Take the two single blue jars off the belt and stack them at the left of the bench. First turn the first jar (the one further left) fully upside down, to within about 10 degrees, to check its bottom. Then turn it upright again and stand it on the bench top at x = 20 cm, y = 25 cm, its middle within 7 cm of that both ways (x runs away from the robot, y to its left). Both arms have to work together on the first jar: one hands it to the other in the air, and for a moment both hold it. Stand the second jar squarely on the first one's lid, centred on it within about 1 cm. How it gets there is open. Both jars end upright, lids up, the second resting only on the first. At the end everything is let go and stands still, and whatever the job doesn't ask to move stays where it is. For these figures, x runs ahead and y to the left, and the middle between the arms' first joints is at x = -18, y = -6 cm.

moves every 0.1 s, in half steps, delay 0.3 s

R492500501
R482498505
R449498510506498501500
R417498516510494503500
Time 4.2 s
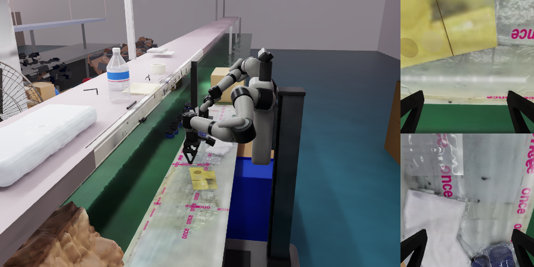C521 R503684730498600502401498515089e565596775 L489683639498600500487500401089e540622571

R384496525521486505488e427506470
R377496532527480506488e420502461
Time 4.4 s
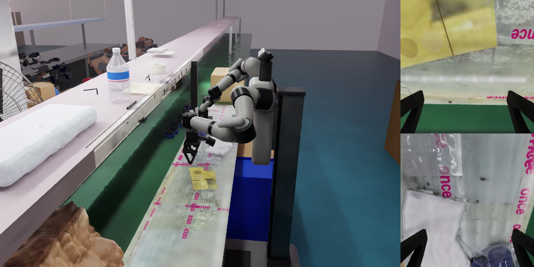C521 R501685731500600503401500515089e562597774 L489683639498600500487500401089e540622571

R378500552535476505493
R387506569537474505500
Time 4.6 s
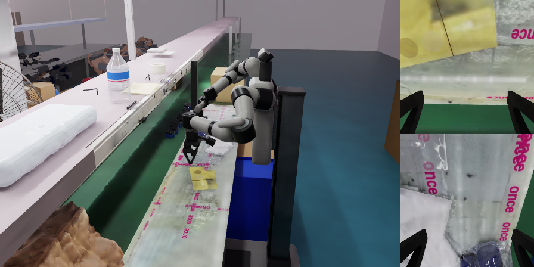C521 R490685734498600509401497511084e556598772 L489683639498600500487500401089e540622571

R404516591537478503500
R413520600533480503500
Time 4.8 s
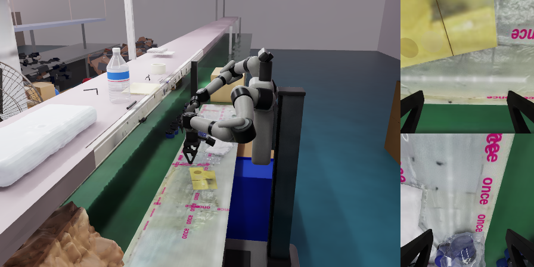C521 R478685739495598520400495502076e549599768 L489683639498600500487500401089e540622571

R425524610533480503500
R428522614533480503500
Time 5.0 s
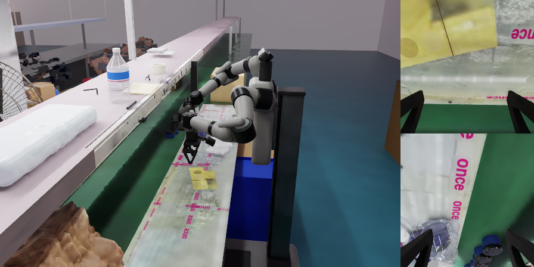C521 R467687747491594532401494492076e544600765 L489683639498600500487500401089e540622571

R438528614533478503500
R446526617533478505500
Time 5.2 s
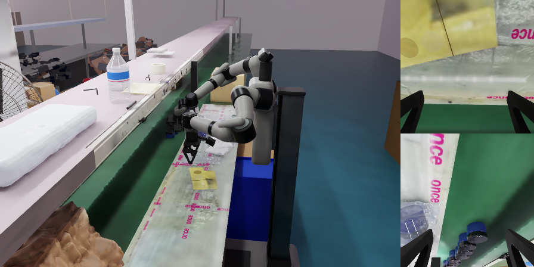C521 R460689759489590543401495485076e541602763 L489683639498600500487500401089e540622571

R466524616529480506500
R480522612527482504500
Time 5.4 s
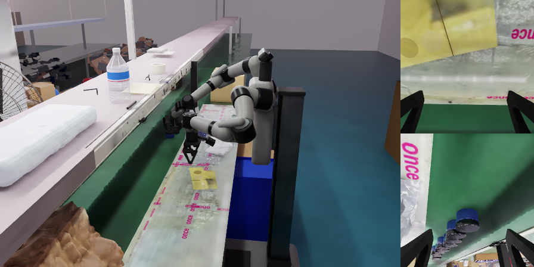C521 R454692771485584552403497477076e539605762 L489683639498600500487500401089e540622571

R493514588519488503500
R499508565510492503500
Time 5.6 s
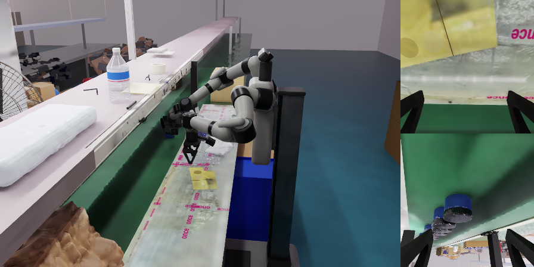C521 R451695783479577560405498469076e537608761 L489683639498600500487500401089e540622571

R497500535505496503500
R497496521
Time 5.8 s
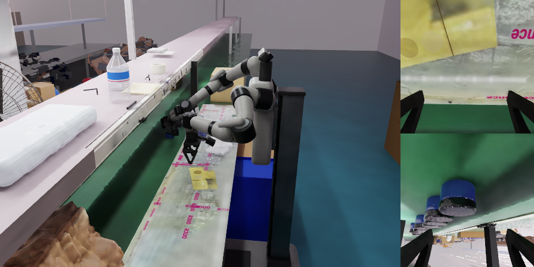C521 R451697794477572565406501466076e537609761 L489683639498600500487500401089e540622571

R496494511
R493494507
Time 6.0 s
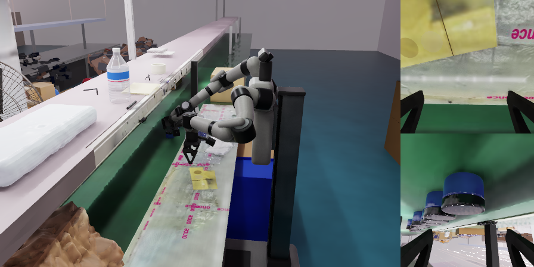C521 R450698797475571566407501463076e537610761 L489683639498600500487500401089e540622571

R495494505
R495494505
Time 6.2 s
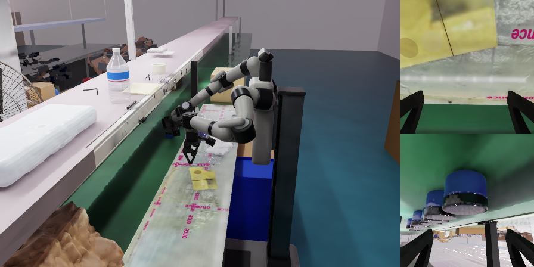C521 R451698797475571566407501464076e537610761 L489683639498600500487500401089e540622571

R494496503
R494496503
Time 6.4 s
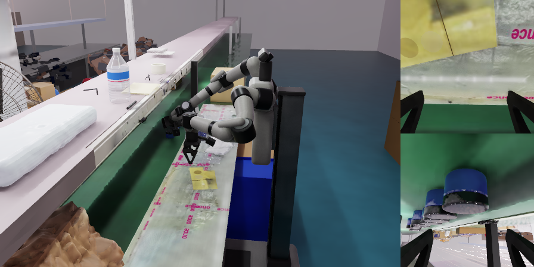C521 R451697798475571566407501464076e537610761 L489683639498600500487500401089e540622571

R496496503
hold
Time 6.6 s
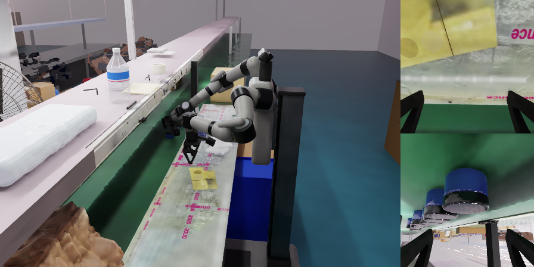C521 R450697798475571566407501464076e537610761 L489683639498600500487500401089e540622571

hold
R501502504
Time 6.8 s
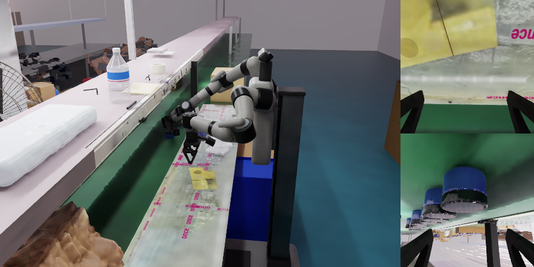C521 R450697798475571566407500464076e537610761 L489683639498600500487500401089e540622571

R501508504
R503522510
R505536509
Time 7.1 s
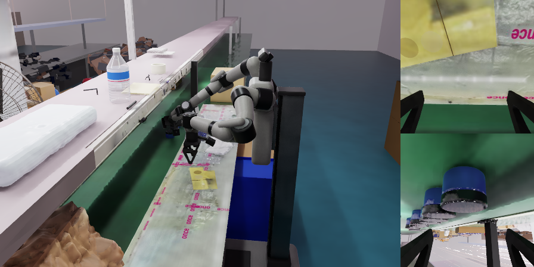C521 R450697798474571566407500463076e537611761 L489683639498600500487500401089e540622571

R505542505
R502544502
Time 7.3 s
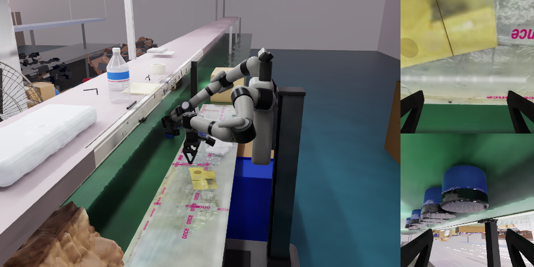C521 R450698800474570566407500464076e537612761 L489683639498600500487500401089e540622571

R498534500
R498528498
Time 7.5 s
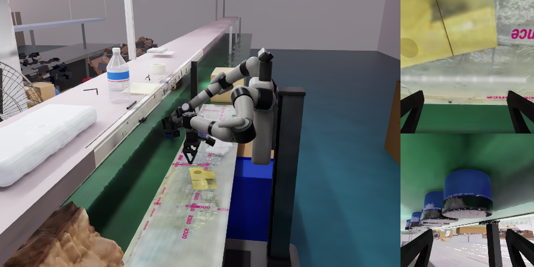C521 R451702801474570566407500464076e536614760 L489683639498600500487500401089e540622571

R497518496
R499510496
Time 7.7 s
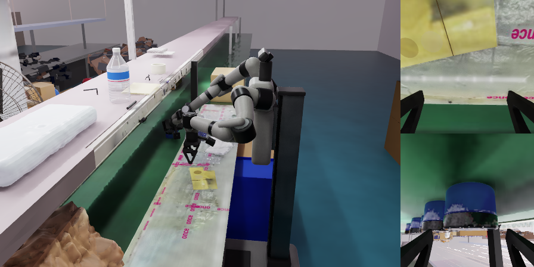C521 R451705802474570566407500464076e535617759 L489683639498600500487500401089e540622571

R497504494
hold
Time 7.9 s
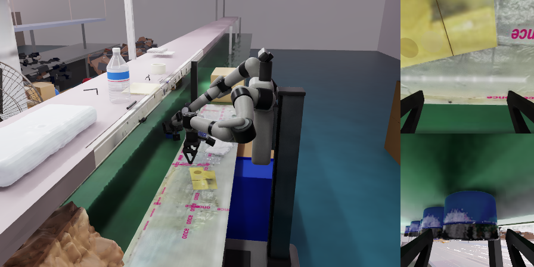C521 R451707802474570566407500464076e535618758 L489683639498600500487500401089e540622571

R499502496
hold
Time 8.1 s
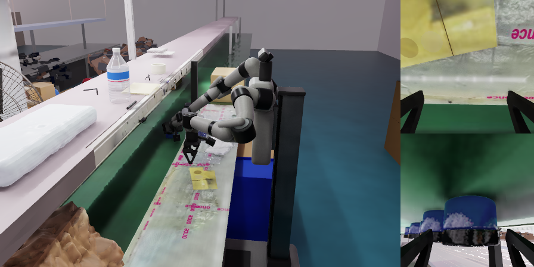C521 R450707802474570566407500464076e535618758 L489683639498600500487500401089e540622571

hold
R498504502
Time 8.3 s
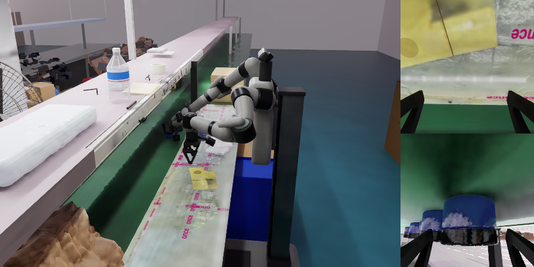C521 R450707802474570566407500464076e534618757 L489683639498600500487500401089e540622571

R497504508
R497504507
hold
R498502498498498500468
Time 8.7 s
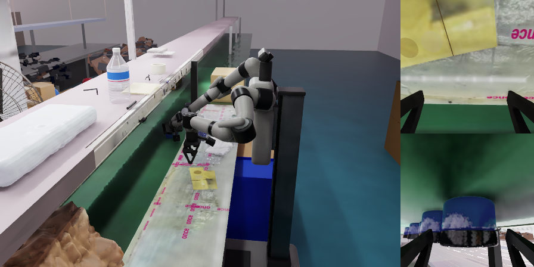C521 R450708802474571566407500464076e534619757 L489683639498600500487500401089e540622571

R498500498498498500468
R500498502500500500481
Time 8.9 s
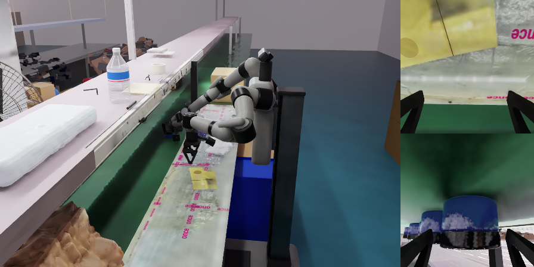C521 R450708803474571566407500464076e534619757 L489683639498600500487500401089e540622571

R500500500500500500488
R500500500500500500488
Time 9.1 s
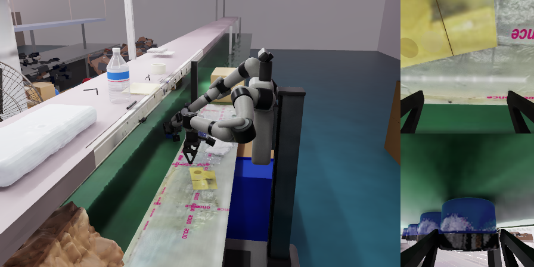C521 R450708802474571565407500463057e534619757 L489683639498600500487500401089e540622571

R500500502500500500488
hold
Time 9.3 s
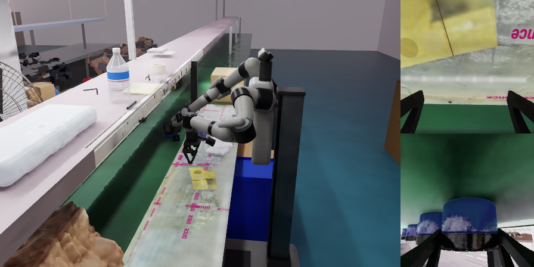C521 R450708802474571565407500463057e534619757 L489683639498600500487500401089e540622571

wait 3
R500492500 L498500502500498500500
R500484500 L497498505502496502500
R501460490 L486496518507486507500e499480496
R497436478 L478492528512478510500e499476496
R490422447492502497490 L467486537515472518500
R489420425481504495490 L458480545520468525500
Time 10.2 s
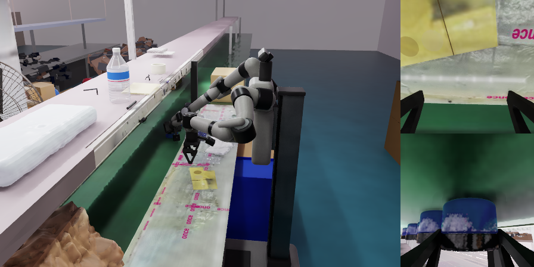C521 R450706802474571565408500462057e535617758 L487683641497600503492503400089e540621571

R503444398458502488490 L455478549523470531500
R518468388439500483490 L456480545523474533500
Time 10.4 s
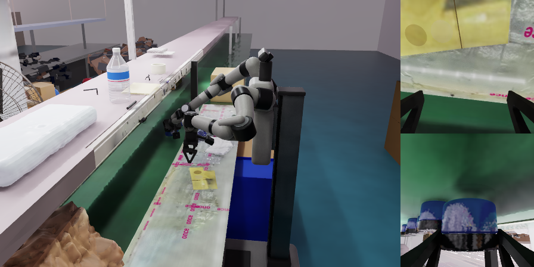C521 R449699797474573563407500462057e536612760 L484681644490599507501507400089e540620570

R547480396428502478490 L451466541520480540500
R570488399424502475490 L437444538517484550500
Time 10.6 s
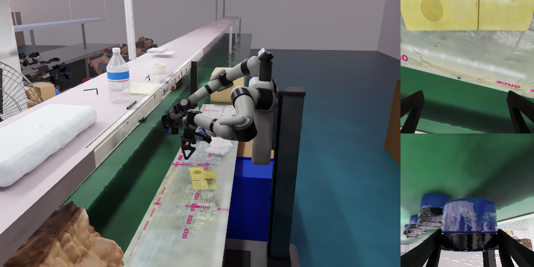C521 R448693785477582553407498462057e538606762 L480680650479597514512517402089e541617570

R584480399424502475490 L442438543520490552493
R584470397424502477490 L454442547521496549493
